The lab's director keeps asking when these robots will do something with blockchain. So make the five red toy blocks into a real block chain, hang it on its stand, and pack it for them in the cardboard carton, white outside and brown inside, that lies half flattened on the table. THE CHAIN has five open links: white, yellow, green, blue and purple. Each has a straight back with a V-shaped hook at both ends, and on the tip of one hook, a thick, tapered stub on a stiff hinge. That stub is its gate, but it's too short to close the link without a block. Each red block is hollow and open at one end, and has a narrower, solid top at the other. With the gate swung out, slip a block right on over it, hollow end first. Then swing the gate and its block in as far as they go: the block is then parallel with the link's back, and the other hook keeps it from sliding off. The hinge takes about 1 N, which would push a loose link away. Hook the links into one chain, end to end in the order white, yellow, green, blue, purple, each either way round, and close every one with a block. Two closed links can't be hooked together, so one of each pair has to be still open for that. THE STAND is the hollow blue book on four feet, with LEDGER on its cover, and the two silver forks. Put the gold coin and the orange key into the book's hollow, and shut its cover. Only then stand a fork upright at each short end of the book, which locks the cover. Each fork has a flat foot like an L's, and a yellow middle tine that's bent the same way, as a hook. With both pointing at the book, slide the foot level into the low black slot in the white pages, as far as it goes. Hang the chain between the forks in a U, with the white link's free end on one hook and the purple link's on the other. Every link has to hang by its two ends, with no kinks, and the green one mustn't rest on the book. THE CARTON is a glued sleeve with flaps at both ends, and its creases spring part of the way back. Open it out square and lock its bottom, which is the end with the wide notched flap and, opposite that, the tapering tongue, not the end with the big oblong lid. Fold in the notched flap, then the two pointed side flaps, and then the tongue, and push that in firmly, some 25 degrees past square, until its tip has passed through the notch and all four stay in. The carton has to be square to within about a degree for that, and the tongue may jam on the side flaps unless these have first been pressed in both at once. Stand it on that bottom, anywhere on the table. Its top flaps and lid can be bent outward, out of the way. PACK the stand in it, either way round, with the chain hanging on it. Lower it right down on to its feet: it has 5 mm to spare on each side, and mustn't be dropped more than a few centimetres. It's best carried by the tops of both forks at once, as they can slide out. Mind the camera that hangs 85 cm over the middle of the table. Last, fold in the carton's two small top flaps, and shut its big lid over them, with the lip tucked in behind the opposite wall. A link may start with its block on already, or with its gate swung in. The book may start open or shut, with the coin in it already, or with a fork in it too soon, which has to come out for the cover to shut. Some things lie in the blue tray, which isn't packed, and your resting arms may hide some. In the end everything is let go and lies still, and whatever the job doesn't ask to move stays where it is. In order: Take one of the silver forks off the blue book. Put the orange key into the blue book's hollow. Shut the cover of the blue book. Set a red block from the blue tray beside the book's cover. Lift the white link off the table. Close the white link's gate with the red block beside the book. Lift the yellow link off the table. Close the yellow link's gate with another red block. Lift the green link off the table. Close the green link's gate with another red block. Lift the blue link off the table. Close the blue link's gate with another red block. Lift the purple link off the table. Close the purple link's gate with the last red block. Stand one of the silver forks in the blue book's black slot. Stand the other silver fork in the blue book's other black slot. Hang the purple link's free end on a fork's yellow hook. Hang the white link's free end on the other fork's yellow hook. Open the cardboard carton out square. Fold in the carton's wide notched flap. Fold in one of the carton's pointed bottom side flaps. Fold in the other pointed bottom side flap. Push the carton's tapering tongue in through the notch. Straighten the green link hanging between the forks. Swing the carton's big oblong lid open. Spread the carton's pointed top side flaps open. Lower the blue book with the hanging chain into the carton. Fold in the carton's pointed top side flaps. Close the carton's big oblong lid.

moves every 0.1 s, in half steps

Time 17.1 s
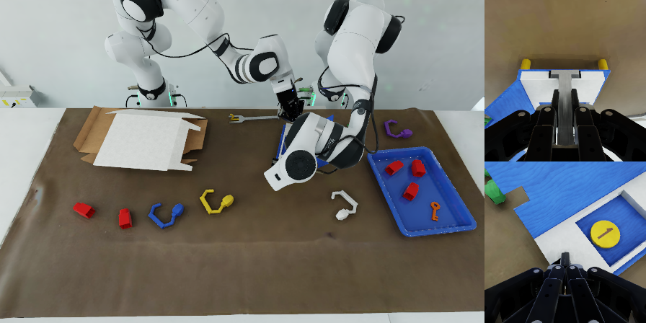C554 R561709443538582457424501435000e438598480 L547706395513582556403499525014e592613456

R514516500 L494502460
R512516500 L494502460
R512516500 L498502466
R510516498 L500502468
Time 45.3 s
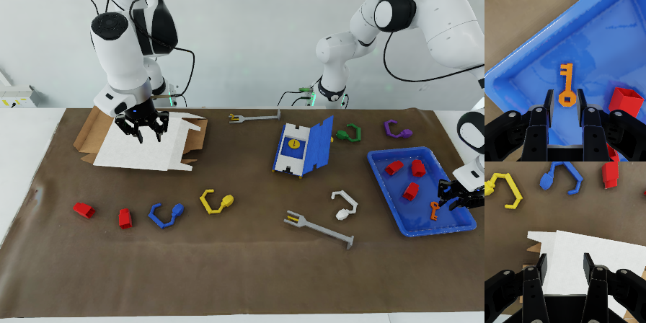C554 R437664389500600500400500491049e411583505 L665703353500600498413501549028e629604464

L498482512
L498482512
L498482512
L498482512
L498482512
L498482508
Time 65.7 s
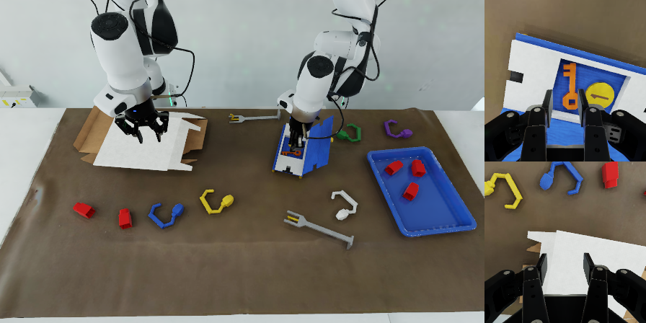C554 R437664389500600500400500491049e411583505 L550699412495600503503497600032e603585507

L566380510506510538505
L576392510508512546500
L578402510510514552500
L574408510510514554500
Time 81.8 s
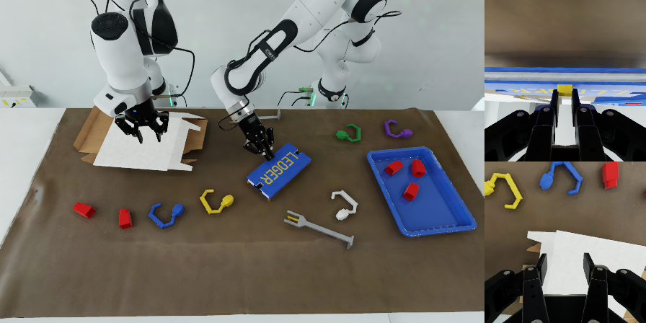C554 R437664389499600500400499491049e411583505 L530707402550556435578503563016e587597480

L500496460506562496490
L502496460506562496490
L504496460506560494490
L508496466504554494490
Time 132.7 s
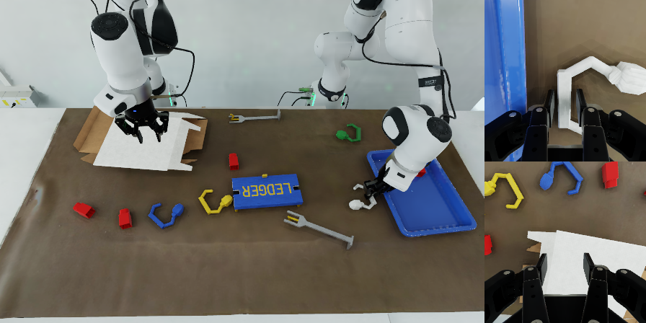C554 R437664389500600500400500491049e411583505 L615718371489599499402489482027e613595475

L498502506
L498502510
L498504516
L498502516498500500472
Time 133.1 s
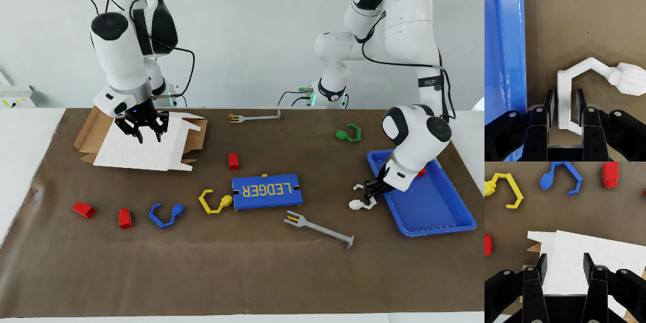C554 R437664389500600500400500491049e411583505 L615718370489599499402489482026e613595475

L498502516498500500472
L498504516500500500474
L498498518500500500486
L498498518500500500486
L498498518500500500486
L498498518
L498498518
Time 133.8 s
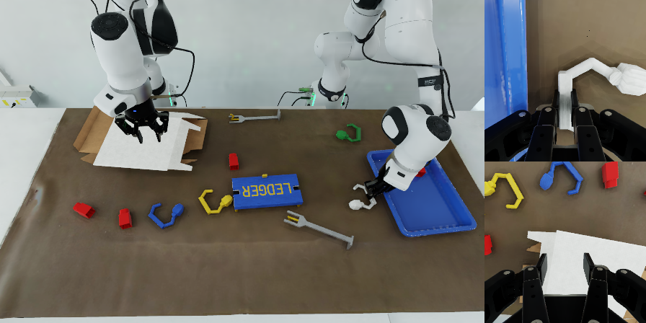C554 R437664389500600500400500491049e411583505 L616718371489599498402489482013e613594475

L498498518
L498498514
L500498508
hold
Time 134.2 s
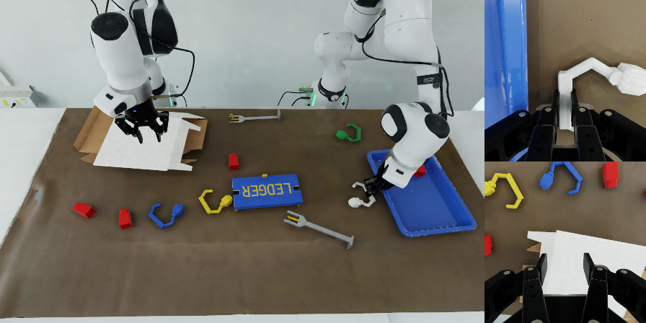C554 R437664389500600500400500491049e411583505 L616718373489599498402489482013e613594477

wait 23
R516512506 L500482498
R534522510 L500468498
R556538516 L498448500
R574548520 L498432502
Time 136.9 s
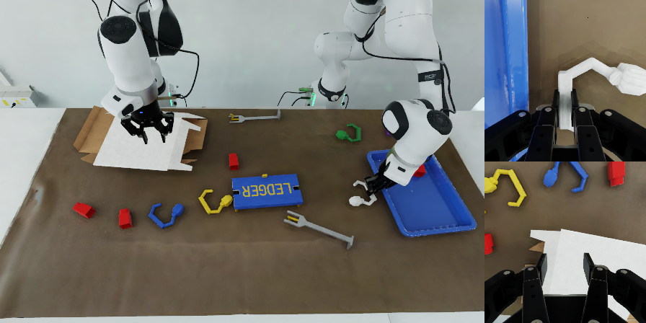C554 R441667390499600500401499490049e411583505 L615714372488599497402488483013e613593479

R578550520 L498428502502502500490
R582552520 L492430506500504502490
R582552520 L488436510498506502490
R578550518 L484444512498508502490
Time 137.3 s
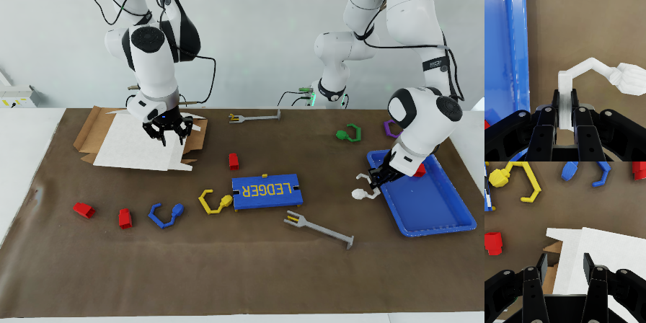C554 R453675394499600500401499490049e413584504 L614704373487599496402487485013e613590485

R578552518 L472454516496512504490
R580552518 L460464520494516506490
R578550518 L454472524494516508490
R580552518 L450478530492518508490
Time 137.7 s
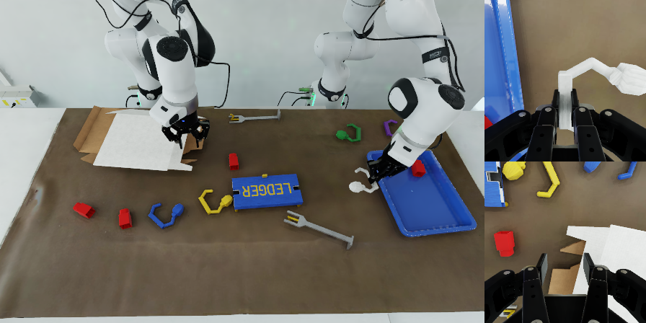C554 R464682398499600500401499490049e414584502 L609697374484599494402484493013e613588489

R580552518 L448480534492518510490
R576550516 L448482532490518510490
R576552514 L448482532490518510490
R578554514 L448482530488518508490
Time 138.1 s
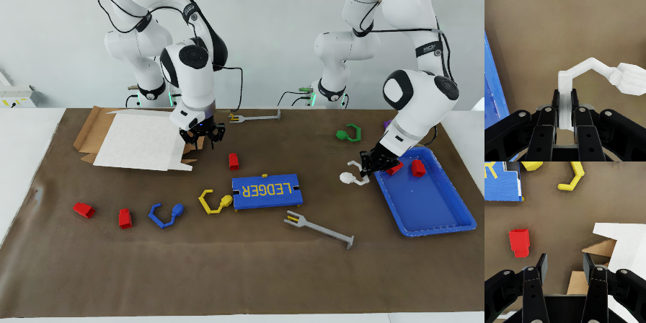C554 R475690402500600500400500490049e417585498 L602694378478597493402478504013e612587495

R576552514 L450482526488518508490
R570548512 L442480528484520510490
R564544510 L436476532482522510490
R544528502 L432474534480524510490
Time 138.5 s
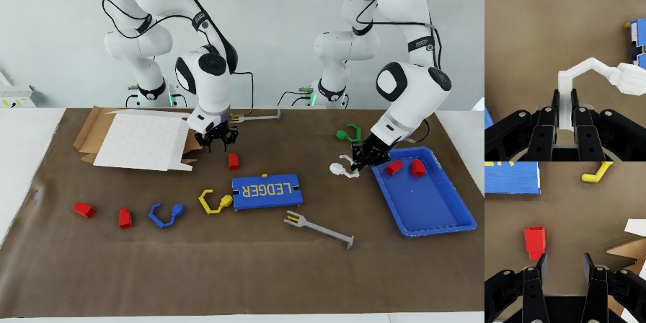C554 R485697405500600500400500490049e419586494 L594691382472595490405473516013e612586501

R528514496 L428470538480526510490
R516504490 L428470538478526510490
R510498488 L430470538476524510490
R510498490 L430470538476524510490
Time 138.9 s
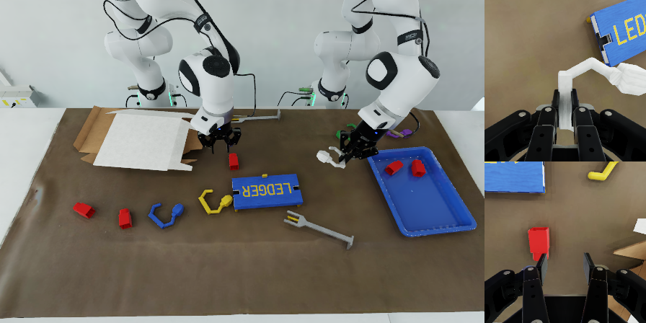C554 R486698405500600500400500490049e419587493 L583686387464592485410470533013e612585509

R510498492 L430470540476524510490
R510500492 L430470538476524510490
R510500492 L430470538476524510490
R508500492 L430470538474522510490
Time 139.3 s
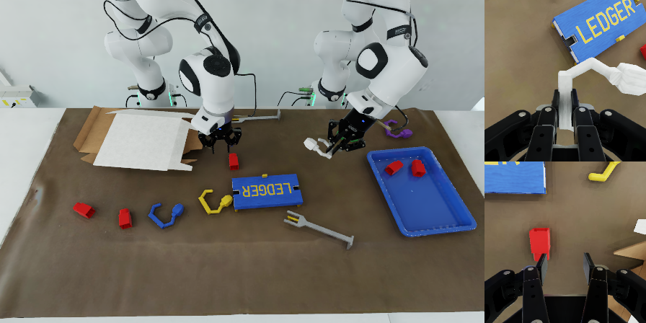C554 R487698405500600500400500491049e420587493 L572682392456588481418469548013e612584516

R506502494 L430470538474522508490
R506502494 L432468538474522508490
R506502494 L432468538472522508490
R506500494 L432466536472520508490
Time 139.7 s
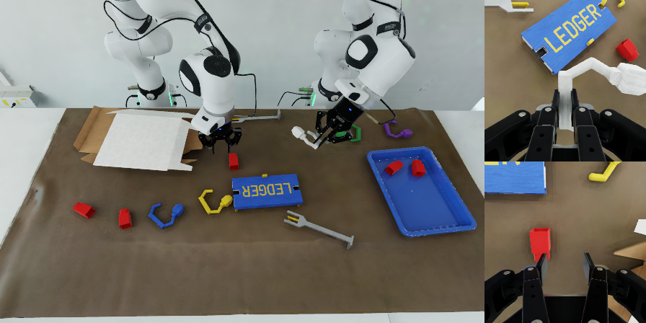C554 R487698405500600500400500491049e420587493 L562677397449583477426472562013e614585523

R506500494 L432468538472520508490
R506500494 L430466538472520506490
R506500494 L436468536472518506490
R506502494 L452474528478514504490
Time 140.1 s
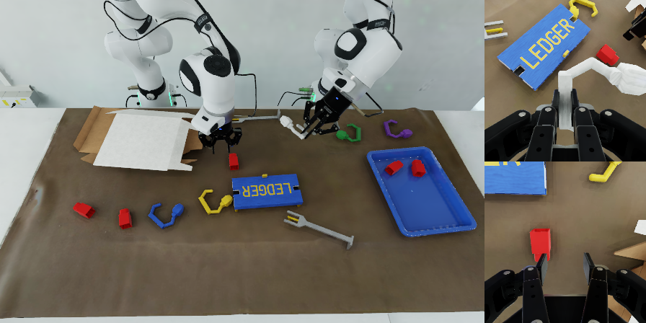C554 R487698405500600500400500491049e420587492 L552673402443578473435478573014e617586528

R504502496 L460478524482510504490
R502502496 L466480520484510504490
L468482518484508504490
L470484516486506504490
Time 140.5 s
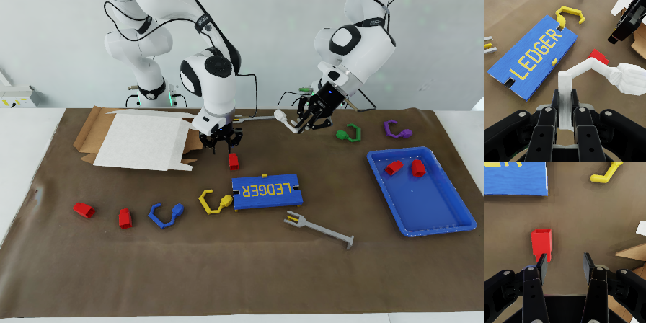C554 R488698404500600500400500491049e420587492 L547670404440575471440482578014e618586530

L480488512490504502490
L482488512490502502490
L484486510490502502490
L480486510490504504490
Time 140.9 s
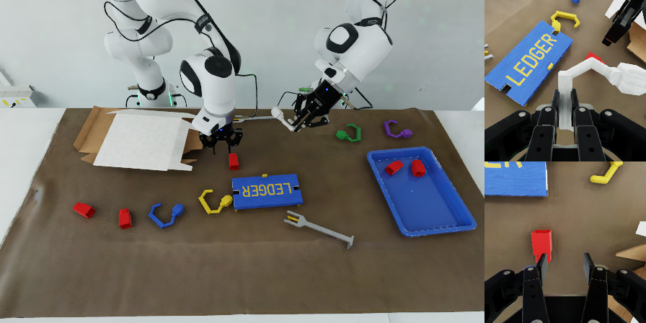C554 R488698404500600500400500491049e420587492 L544669406439573470442484580014e619586531

L480486512490504504490
L480486512490504502490
L486488510492502502490
L490490508494500502490
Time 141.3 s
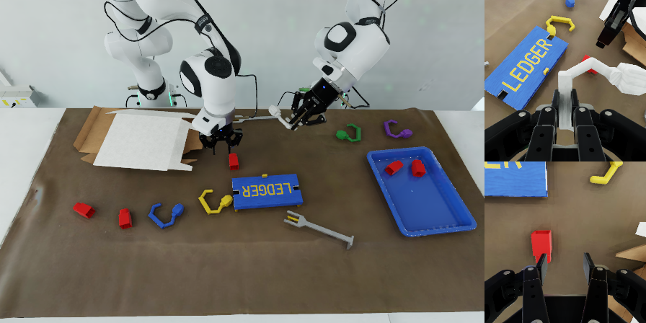C554 R488698404500600500400500491049e420587492 L542668407437572470445486582014e620586531

L494492506
L496494504
L496494504
L496494504
L496492504
L496492502
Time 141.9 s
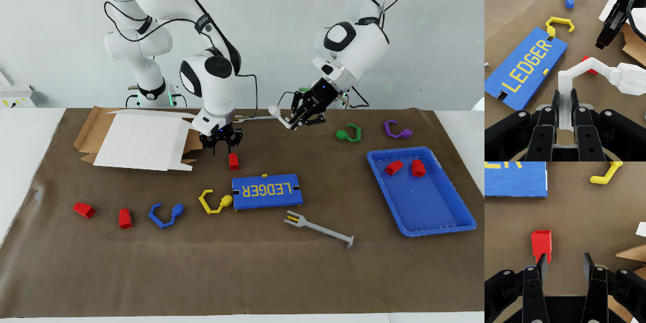C554 R488698404500600500400500491049e420587492 L542668407437571469445486582013e620587531

L496494504
L498494502
L498496502
L498496502
L498496502
L498496502
L498496502
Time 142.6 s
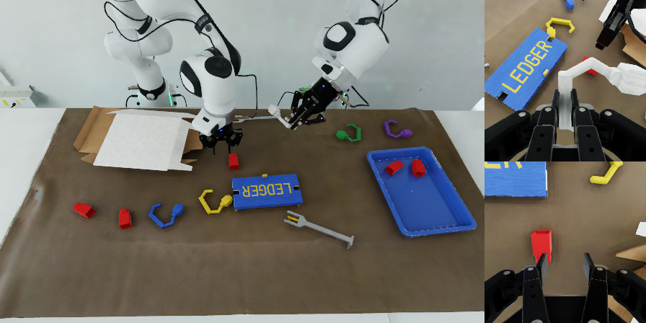C554 R488698404500600500400500491049e420587492 L542668407437571469444487582013e620587532

L498496502
L498496502
hold
hold
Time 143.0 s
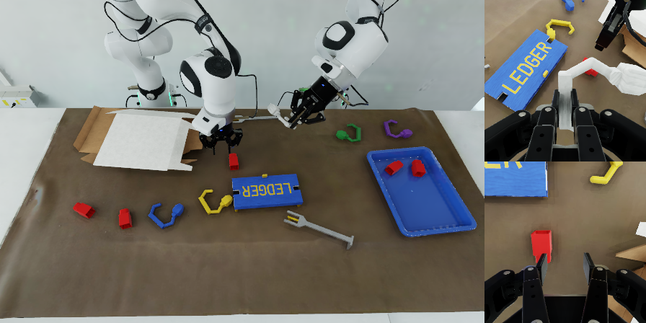C554 R488698404500600500400500491049e420587492 L541668407437571468444487582013e621587532

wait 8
R514504506
R530508510
R548516514502502500500
R562522518
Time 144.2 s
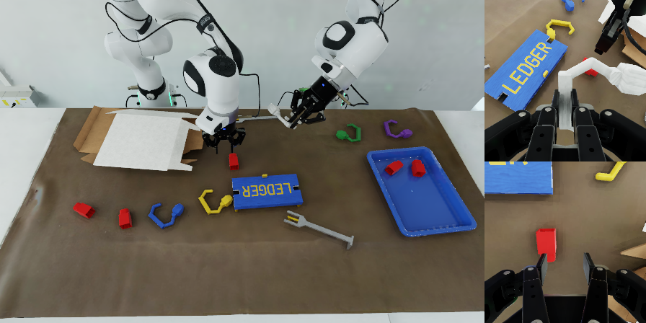C554 R491699406499600500400499492049e421588491 L541667407437571468444487582013e621587532

R560528514
R554530510
R538532504
R528532498
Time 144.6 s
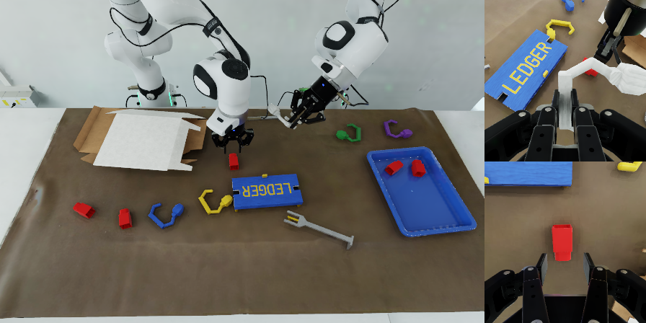C554 R497703408498600501400498492049e423589487 L541667407437571468444487582013e621587532

R518534496
R512536496
R508540496
R506544498
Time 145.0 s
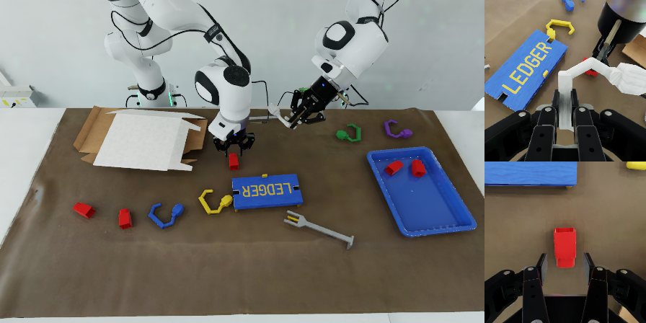C554 R498707407498600501400498492049e424591484 L541667407437571468444487582013e621587532

R504544498
R500542500
R498534502
R496528502
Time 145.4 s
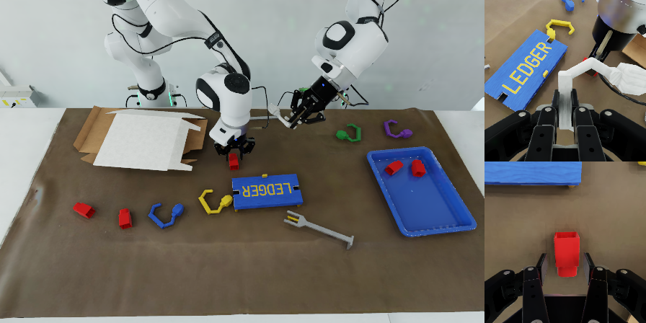C554 R498712407499600502400499492049e425592482 L541667407437571468444487582013e621587532

R496526502
R496524502
R496526502
R496528502
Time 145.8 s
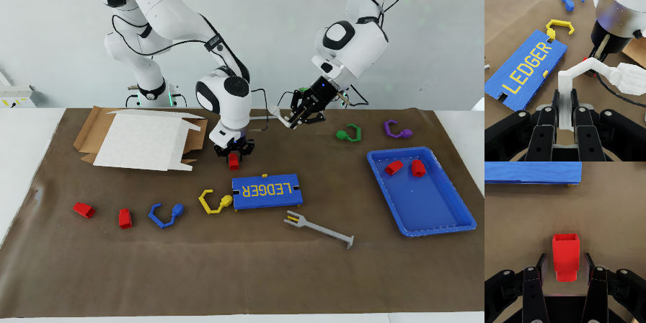C554 R498715407499600501400499492049e425593481 L541667407437571468444487582013e621587532

R496522502
R496516502
R498512502
R498508502
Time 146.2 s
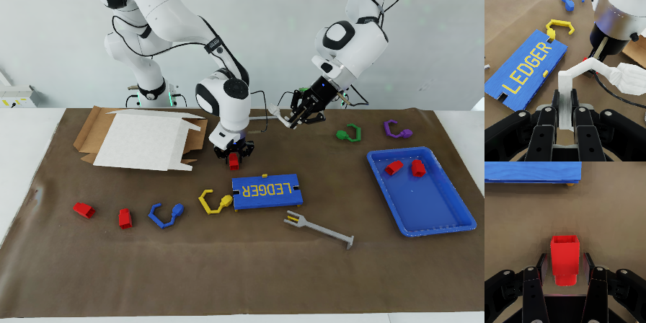C554 R498716407499600502400499492049e425593480 L541667407437571468444487582013e621587532

R498508502
R498508502
R498508502
R498506502
R496504502
